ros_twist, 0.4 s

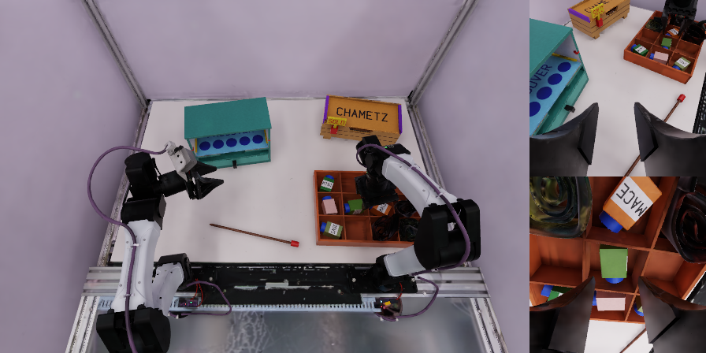R 240 -267 93, 3 -25 -97, -99 -15 1, 54. L 235 185 262, 48 -87 -14, -87 -49 1, 43. Camera -159 29 954, 49 3 -87, 1 -100 -2

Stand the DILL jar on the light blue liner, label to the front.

right_twist: {linear: {x: 0.001, y: 0.009, z: -0.047}, angular: {x: 0.00, y: -0.01, z: 0.01}}
right_gripper: {position: 0.054}
left_twist: {linear: {x: 0.000, y: 0.000, z: 0.000}, angular: {x: 0.00, y: 0.00, z: 0.00}}
left_gripper: {position: 0.044}
